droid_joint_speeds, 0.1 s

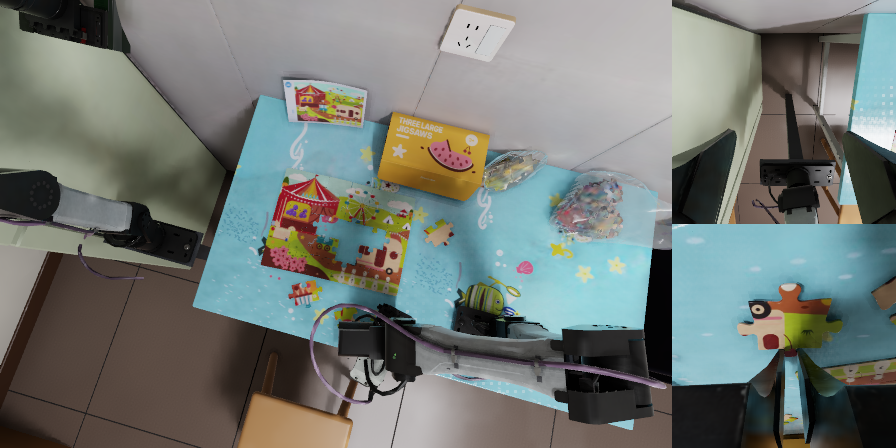R joints 104 93 50 -47 0 -64, -25 -162 15, 0 0 -100, 21 98 0, 10. L joints 11 86 110 -86 6 9, 281 442 303, 48 -2 -88, 1 -100 2, 87. Camera -10 -35 832, 18 5 -98, 26 -97 0

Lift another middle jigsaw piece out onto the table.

[0.00, 0.00, 0.02, -0.02, 0.00, 0.00, 0.93, 0.00, 0.00, 0.00, 0.00, 0.00, 0.00, 0.00]
